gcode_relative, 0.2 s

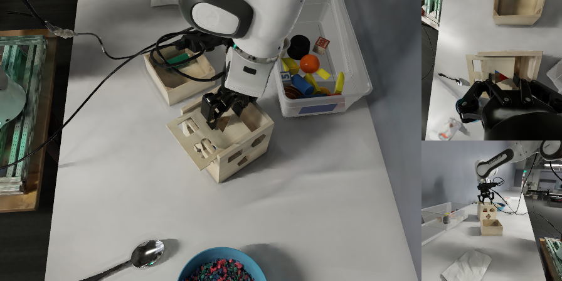R 587 -209 133, -24 -12 -97, 83 49 -26, 61. Camera 533 -614 842, 3 45 -89, 100 -7 0

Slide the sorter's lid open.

G91 G1 X-20.7 Y-12.3 Z-0.1 A-0.1 B0.2 C-0.1 S59.9
